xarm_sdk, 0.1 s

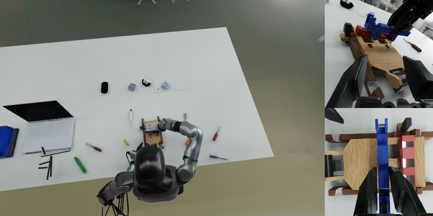R 274 6 82, -1 48 -88, 100 3 1, 15. L 188 64 65, 88 -48 -7, -42 -83 36, 48. Camera 24 -35 1083, 38 -3 -93, -7 -100 0
right.set_servo_cartesian([274.1, 5.8, 81.5, 179.4, -28.8, 91.9])
right.set_gripper_position(151)
left.set_servo_cartesian([187.8, 63.7, 64.8, 101.3, -68.5, 51.0])
left.set_gripper_position(502)

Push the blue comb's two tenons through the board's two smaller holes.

right.set_servo_cartesian([271.5, 12.8, 80.4, 179.4, -29.7, 93.1])
right.set_gripper_position(0)
left.set_servo_cartesian([188.0, 63.8, 64.8, 101.4, -68.4, 51.0])
left.set_gripper_position(517)
